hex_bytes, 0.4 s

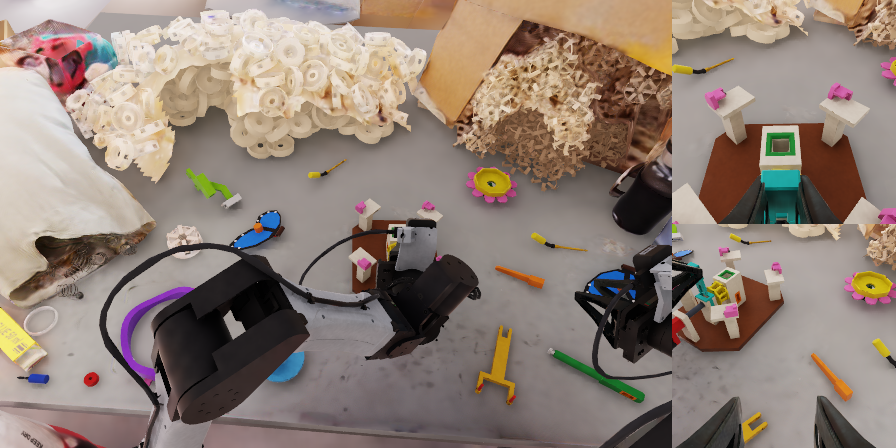R 359 554 319, -49 41 77, 85 1 53, 37. L 116 632 451, 2 33 94, 100 1 -2, 17. Camera 752, 0 78 62, 100 0 0

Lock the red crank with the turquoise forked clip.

8008008008008008009CF8077E1814800800800FFF
